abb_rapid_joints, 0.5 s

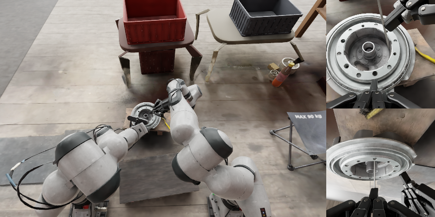R joints -86 -43 108 -123 104 102 47, 473 54 202, -5 78 -62, -98 -15 -11, 3. L joints 69 -28 -114 -165 2 213 -41, 400 105 136, 64 -21 -74, -30 -95 1, 0. Camera -137 -19 1177, 55 0 -84, 1 -100 1
T_ROB_R: MoveAbsJ [-86.0,-43.1,107.8,-122.6,104.2,102.4,46.9], vmax, fine, tool0;
T_ROB_R: g_MoveTo 2.6;
T_ROB_L: MoveAbsJ [68.7,-27.9,-113.6,-165.2,2.1,212.9,-41.2], vmax, fine, tool0;
T_ROB_L: g_MoveTo 0.0;

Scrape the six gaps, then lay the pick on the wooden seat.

T_ROB_R: MoveAbsJ [-85.3,-42.4,106.5,-123.3,103.5,102.0,46.8], vmax, fine, tool0;
T_ROB_R: g_MoveTo 0.0;
T_ROB_L: MoveAbsJ [68.9,-28.4,-114.1,-165.1,1.9,212.2,-41.5], vmax, fine, tool0;
T_ROB_L: g_MoveTo 0.3;
